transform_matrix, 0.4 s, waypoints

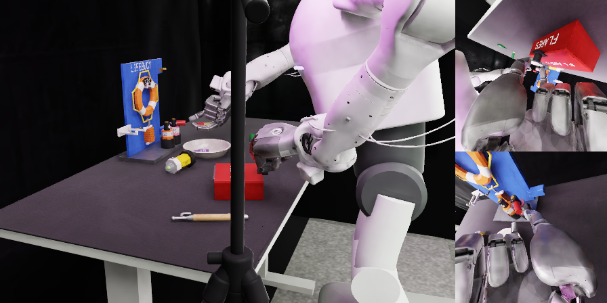R 522 -102 86, 85 50 -18, 53 -81 23, 29, tips -51 -76 195, -47 -113 195, -28 -78 95, -8 -81 90, 11 -88 80. L 191 236 81, 33 -57 -75, 93 32 18, 30, tips -49 80 190, -48 118 191, -28 84 91, -7 86 85, 10 93 75. Camera -27 1183 391, 30 -91 -28, -95 -31 0
right matrix: 0.025 0.530 0.848 0.522 0.292 -0.815 0.501 -0.102 0.956 0.234 -0.175 0.086; gripper: 0.029; thumb: -0.051 -0.076 0.195; index: -0.047 -0.113 0.195; middle: -0.028 -0.078 0.095; ring: -0.008 -0.081 0.090; little: 0.011 -0.088 0.080
left matrix: -0.136 0.933 0.335 0.191 0.758 0.315 -0.571 0.236 -0.638 0.176 -0.750 0.081; gripper: 0.030; thumb: -0.049 0.080 0.190; index: -0.048 0.118 0.191; middle: -0.028 0.084 0.091; ring: -0.007 0.086 0.085; little: 0.010 0.093 0.075

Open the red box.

right matrix: 0.023 0.530 0.848 0.523 0.294 -0.814 0.501 -0.102 0.955 0.238 -0.175 0.085; gripper: 0.030
left matrix: -0.134 0.936 0.324 0.201 0.758 0.308 -0.575 0.221 -0.638 0.169 -0.751 0.061; gripper: 0.032; index: -0.048 0.117 0.191
